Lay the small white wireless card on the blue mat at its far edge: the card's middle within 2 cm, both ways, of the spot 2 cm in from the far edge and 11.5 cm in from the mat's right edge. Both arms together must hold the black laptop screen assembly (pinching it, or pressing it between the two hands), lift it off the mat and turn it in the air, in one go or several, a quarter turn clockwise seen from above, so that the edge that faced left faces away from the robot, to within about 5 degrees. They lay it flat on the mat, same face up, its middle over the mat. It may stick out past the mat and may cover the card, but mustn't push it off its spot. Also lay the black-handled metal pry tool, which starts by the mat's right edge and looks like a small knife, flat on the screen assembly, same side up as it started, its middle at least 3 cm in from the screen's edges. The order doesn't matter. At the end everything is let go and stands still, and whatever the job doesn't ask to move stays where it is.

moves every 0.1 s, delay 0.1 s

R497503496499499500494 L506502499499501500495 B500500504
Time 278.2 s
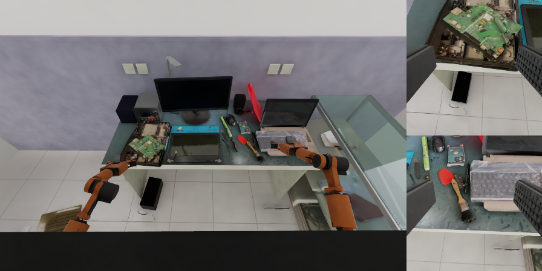C550 R603688395500565576600498501072e608648255 L402703379498567574600500504073e400651240 E500550

R495511489496498499494 L509507495497502500495
R494513488495498499500 L511508495497503501500
R494512489496498499500 L511508495498503501500
R494512488496498499500 L511508495497503500500
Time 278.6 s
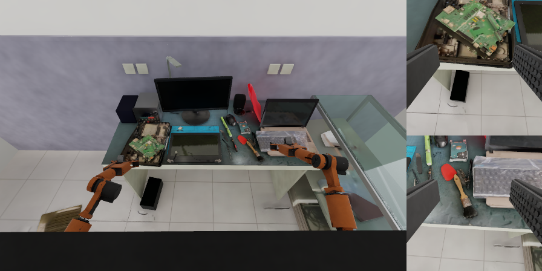C550 R601690393499568574600498504066e608648255 L407704378500569573600500500068e400651240 E500550

R494513488495498499500 L510508495497503500500
R495512488495498498500 L511508495497503501500
R498509492497499499500 L505507495
R498509492497499499495 L505506496498501500495
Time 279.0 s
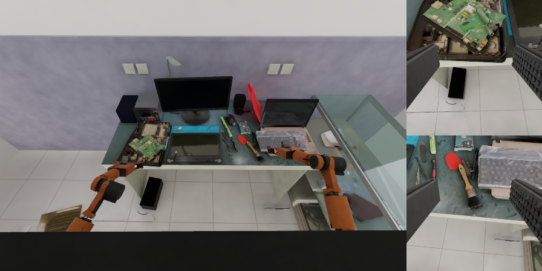C550 R598693389497571570600497507066e607648254 L412705377503571571600501495068e400651241 E500550

R495511489496498499495 L510507495497502500495
R494513488496498499495 L511508495497503500500
R494513488496498499500 L511508495497503500500
R494512488495498499500 L511508495497503501500
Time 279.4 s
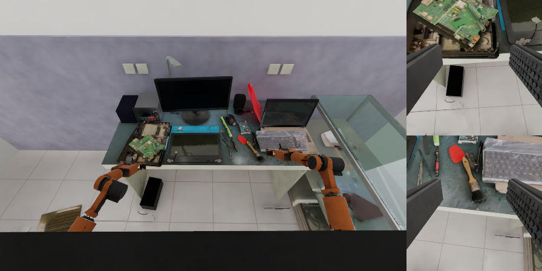C550 R595696385496574567599497510062e607648254 L417707376506573568600501490063e400651243 E500550

R494512488495498499500 L511508495498503501500
R494512488496498499500 L511508495497503501500
R497509491497499499500 L505507496
R497509491497499499494 L506506496498501500495
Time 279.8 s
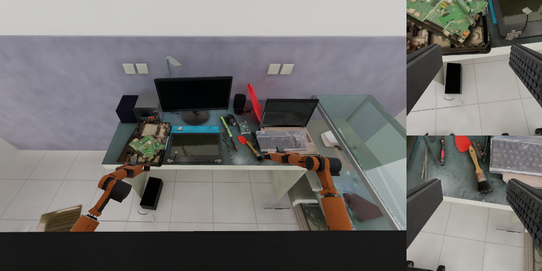C550 R592699382495577563599497513062e606648254 L422709375507575566599503486063e400651244 E500550

R495511489496498499494 L510507495498502500495
R495512488495498499500 L511508495497503500500
R495512488496498499500 L511508495497503500500
R494511488496498498500 L510507495497503501500
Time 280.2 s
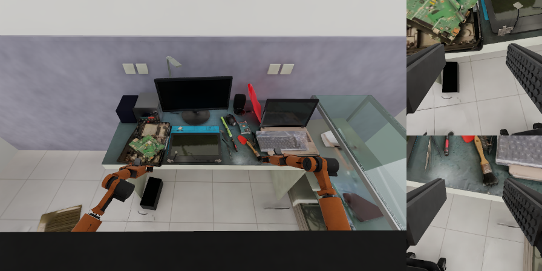C550 R589702379493580560599497515056e605648253 L427711374510576564598503482059e401651245 E500550

R494512487495498498500 L511508494497503501500
R494512488495498499500 L511508495497503501500
R498509492497499499500 L505506496
R497509491497499499494 L505506496498501500500
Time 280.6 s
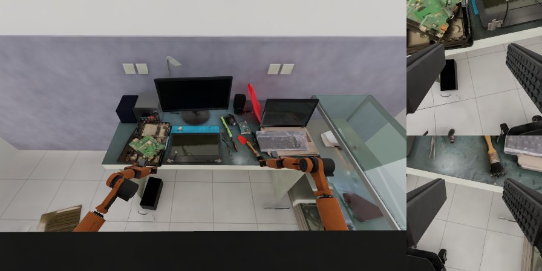C550 R585705375493583555598496519056e604649253 L432713373512578561597504477059e402651247 E500550

R495511488496498499494 L509508495498502500500
R494511488496498499500 L511508495497503500500
R495511488496498499500 L511508495497503501500
R495512487495498499500 L511507495497503501500
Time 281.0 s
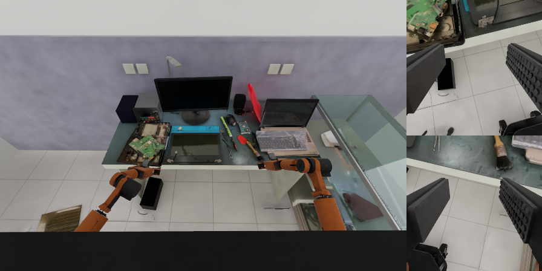C550 R583708372492585552598496521050e603649253 L436715372514580559596503473059e402650249 E500550

R495512488495498499500 L511507495497503500500
R494511488496498499500 L511507496497503500500
R498508491 L506506496
R498509491497499499494 L505506496498501501491
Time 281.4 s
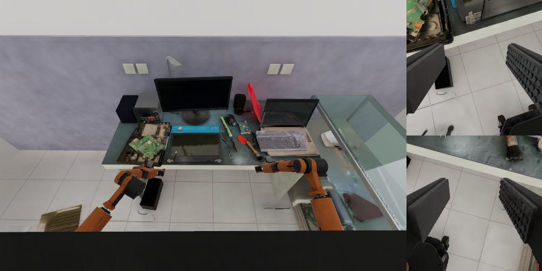C550 R579710369491587548597497524050e602649254 L441716371516582556595503468059e403650251 E500550

R496511489496498499494 L509508495498502501491
R494511488496498499500 L511508495497503500494
R494511487495498498500 L511508494497503500500
R494512487495498498500 L511507495497503501500
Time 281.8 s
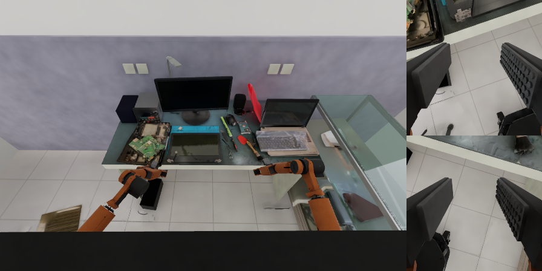C550 R576714365491589544596497527044e601649254 L446718370517583553593503464049e405650253 E500550

R495511488496498499500 L511508495497503501500
R495511488496498499500 L511507495497502500500
R498509491497499499500 L506505496
R497508491497499499495 L506506496498502501496
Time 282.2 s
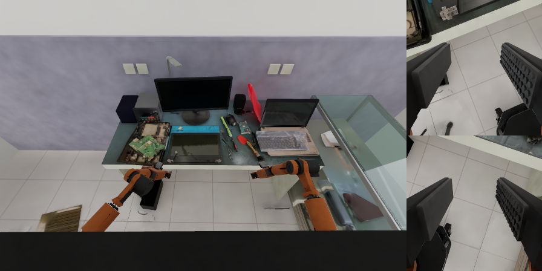C550 R573717362491592539595497530044e599649254 L451720369519585550592503460049e406650256 E500550

R495510489496498499495 L509508495498503501500
R495511487496498499500 L510507495497503500500
R495511487495498499500 L511507495497503501500
R494512487495498499500 L511507495497503501500
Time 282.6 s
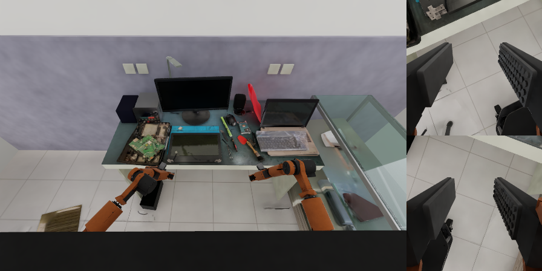C550 R570719358490593535595498532039e598649255 L456722368520586547590503456045e408649258 E500550

R495511488496498499500 L511508495497503500500
R496510489496498499500 L509507496497502500500
R498508491497499499500 L506506496
R498507491497499499494 L506505496498501501495
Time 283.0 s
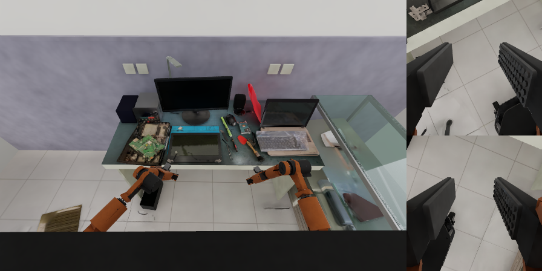C550 R567723355490595530594499535039e596649256 L461724367522588543588502452045e410649261 E500550

R498509490497498499494 L506506495498502501495
R498508491497498499500 L506505496e496498506
R498508491497499499500 L505505496498501500500e496498507
R498507492 L503506497498502501500
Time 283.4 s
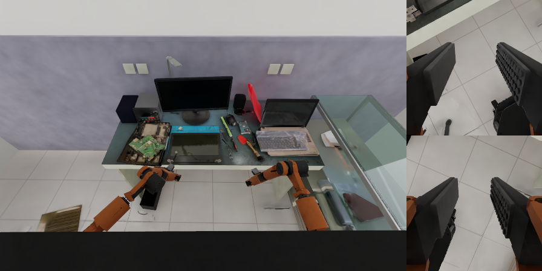C550 R565724353490596527593499537033e596649256 L465724366522588541586502449041e410648263 E500550

R499507492497499499500 L504505497
R500507492497499499500 L503504496498501500500
R500506493 L502504496
R500506493498499499500 L502505497
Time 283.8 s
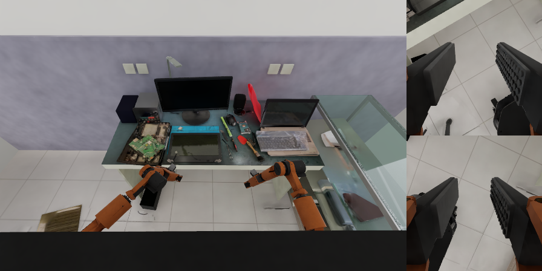C550 R564726351490596525592500538033e595649256 L467725366523589540585502447041e410648265 E500550

R500506493 L502505497498501500500
R500505494 L503504496e496498506
R500505494498500499500 L502504497
R500506493 L501505497499500501500
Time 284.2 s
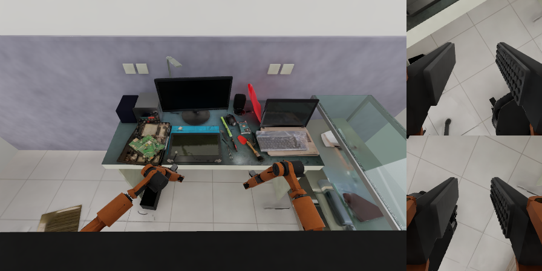C550 R563727350490597524592500539033e594649256 L469726365524589538584501446041e411647266 E500550

R500506493498499499500 L501504497498501501500
R501506493 L501504497
R501506493497499499500 L502504497
R500506494 L502504496499500500500
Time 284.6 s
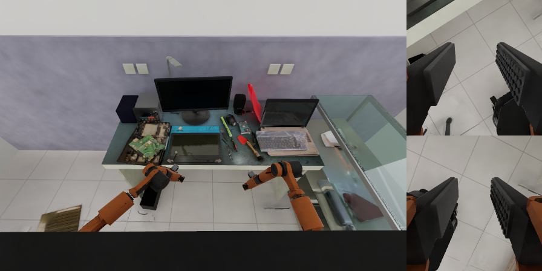C550 R562728349490597522592500540033e593649256 L470727365523590537583501445041e411647268 E500550

R500505494 L502504497498501500500e496498505
R501504494 L501504497e495498505
R502504495 L498503498
R503504496 L497503498
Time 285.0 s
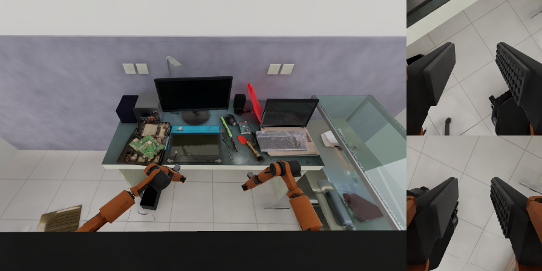C550 R561728348491597521591500541033e593649257 L472727365524590536582501443041e411646269 E500550

R503504496 L498503497
R503503496 L498503497
R503503496 L498503497
R502502498 L498502499
R501502499
hold
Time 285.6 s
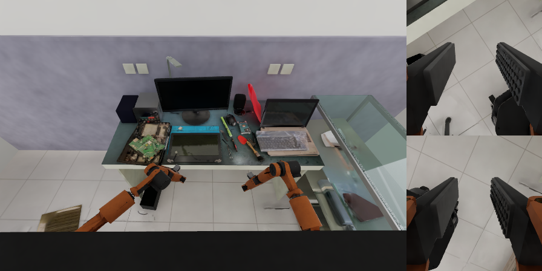C550 R561729348491597521591500540033e593649257 L472727364524590536582501443041e410646269 E500550

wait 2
B505501500
B510501500
B514502500
B518503500
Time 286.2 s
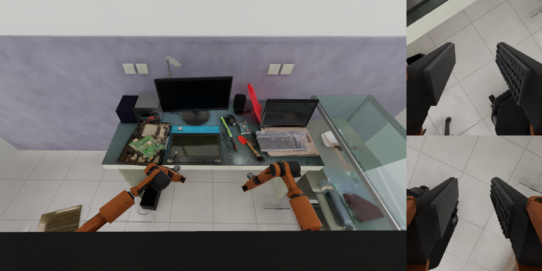C550 R559728350491597520591500542033e592647260 L469726366523590536583500445041e409645270 E500550

B519503500
B519504500
B519504500
B519504500
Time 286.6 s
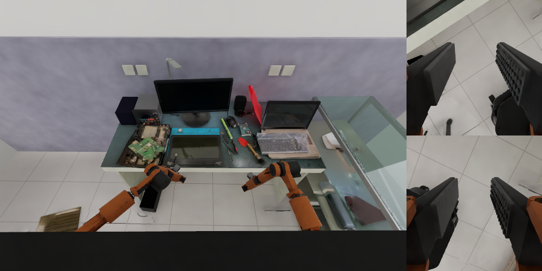C550 R558730347491597520591500541033e590649257 L468728364524590536583500444041e408647268 E500550

B519504500
B520504500
B520504500
B520504500
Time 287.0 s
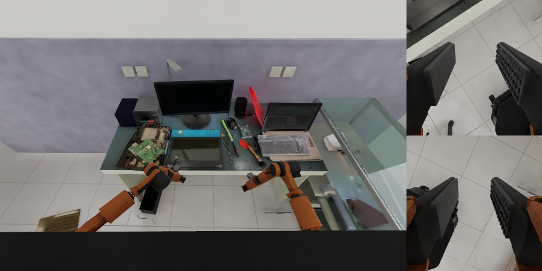C550 R559727351491597520591500542033e592646261 L469725366523590536583500445041e409644271 E500550

B519504500
B519504500
B519504500
B519504500
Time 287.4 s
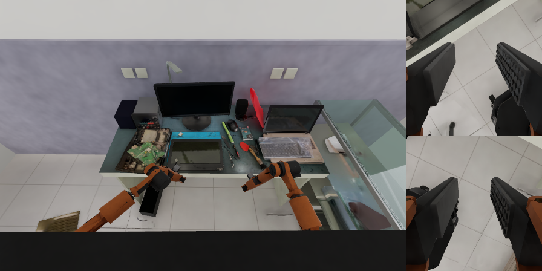C550 R557729349491597520591500541033e589648259 L467727365523590536583500444041e407646270 E500550

B520504500
B520504500
B520504500
B519504500
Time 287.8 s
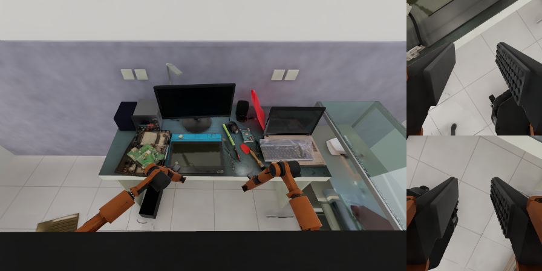C550 R558728350491597520591500541033e590647259 L468726366523590536583500444041e408645270 E500550

B519504500
B519504500
B519504500
B519504500
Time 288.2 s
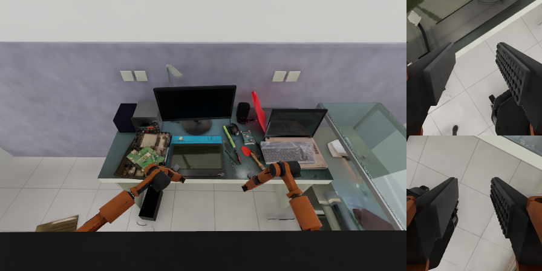C550 R558728347491597520591500541033e590648257 L468727364524590536583500444041e407645268 E500550

B519504500
B520504500
B520504500
B520504500
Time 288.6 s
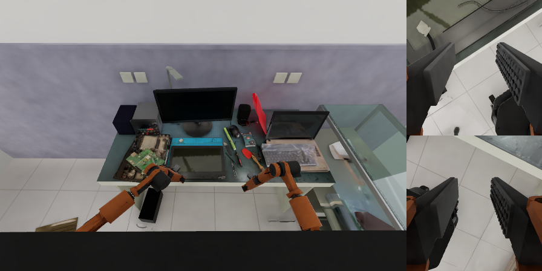C551 R556731348491597520591500541033e589650258 L467729365524590536583500444041e406648269 E500550

B520505500
B519505500
B519504500
B519504500
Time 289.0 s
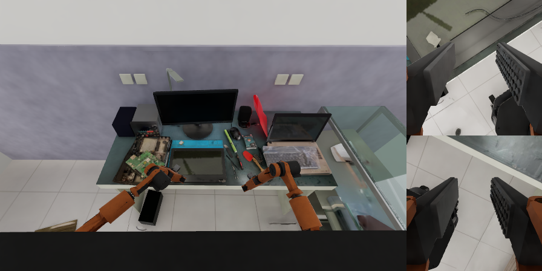C551 R560730345491597520591500542033e593650255 L470729361523590536583500445041e410647265 E500550

B519504500
B519504500
B519504500
B519504500
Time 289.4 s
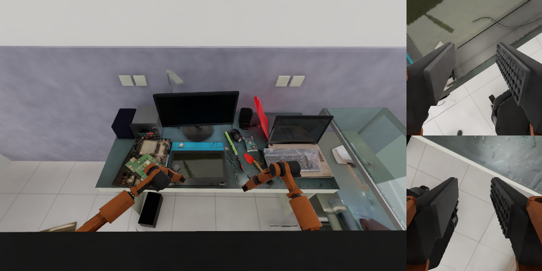C551 R558729346491597520591500541033e590649256 L468727363523590536583500444041e408646267 E500550

B520504500
B520504500
B520504500
B519504500
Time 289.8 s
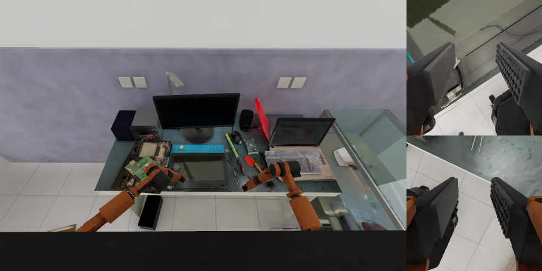C551 R555730349490597520591500542033e589650259 L465729364523590536584500445041e406647268 E500550

B519504500
B519504500
B519504500
B519504500
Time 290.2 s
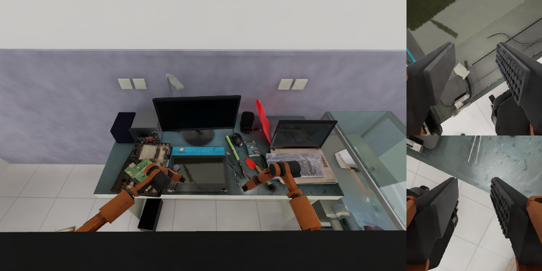C550 R561731343491597520591500541033e593650253 L472729360524590536583500444041e411648265 E500550

B519504500
B519504500
B520504500
B520504500
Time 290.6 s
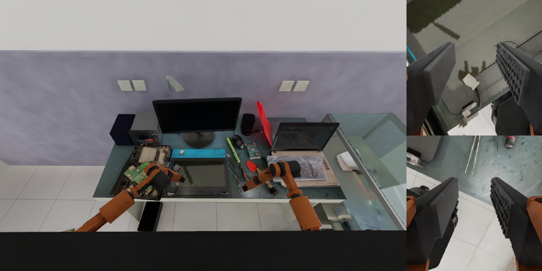C550 R558727350491597520591500542033e591647260 L468725365523590536583500445041e409644270 E500550

B520504500
B520505500
B519505500
B519505500
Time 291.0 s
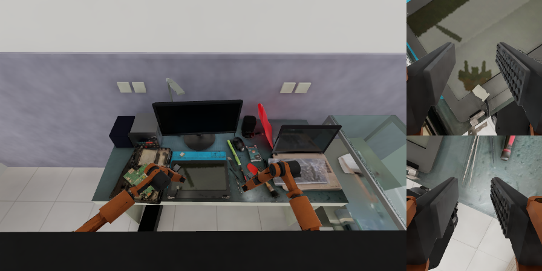C551 R558730349491597520591500542033e590649258 L468728364523590536583500444041e408647269 E500550

B519504500
B519504500
B519504500
B520504500
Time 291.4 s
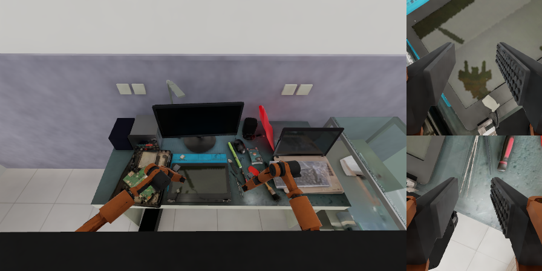C551 R558730346491597520591500541033e590650255 L469729362524590536583500444041e408647267 E500550

B520504500
B520504500
B519504500
B519504500
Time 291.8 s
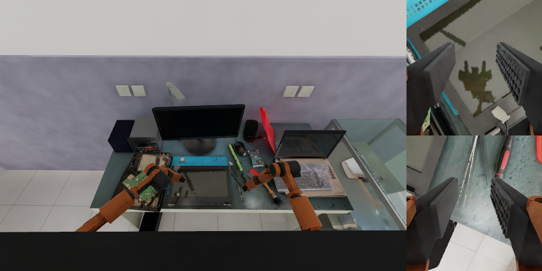C551 R560732346491597520591500542033e593651256 L470730361523590536583500445041e411649265 E500550

B519504500
B519504500
B519504500
B519504500
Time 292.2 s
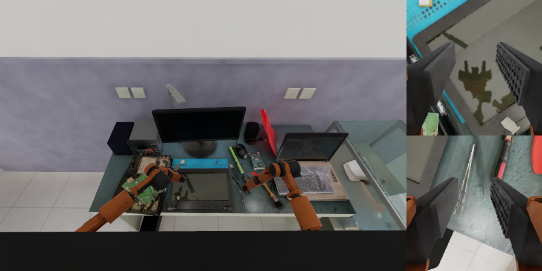C550 R555728352491597520591500541033e587648261 L465726368524590536583500444041e405645273 E500550

B519504500
B520504500
B520504500
B520504500
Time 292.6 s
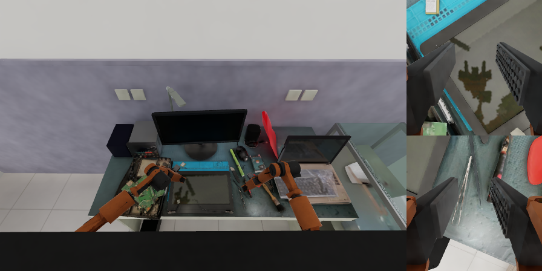C551 R556731345491597520591500541033e588651255 L466730362524590536583500444041e405648267 E500550

B520504500
B519504500
B519504500
B519504500
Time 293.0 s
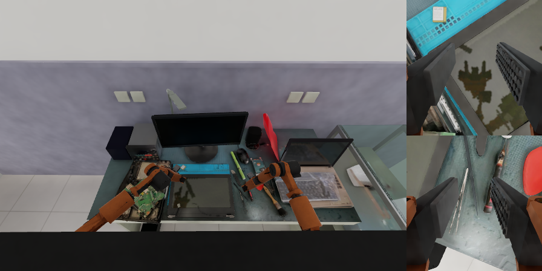C551 R559731345491597520591500541033e591650255 L469729361524590536583500444041e408648266 E500550

B519504500
B519504500
B519504500
B519504500
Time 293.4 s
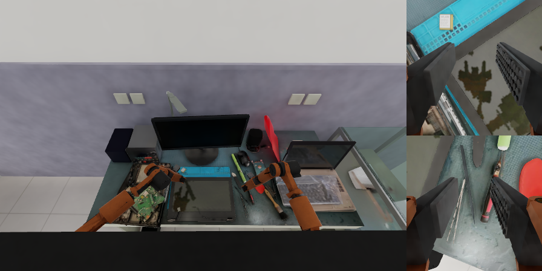C550 R557729349490597520591500542033e591649259 L468728364523590536584500445041e408646268 E500550

B520504500
B520504500
B520505500
B520505500
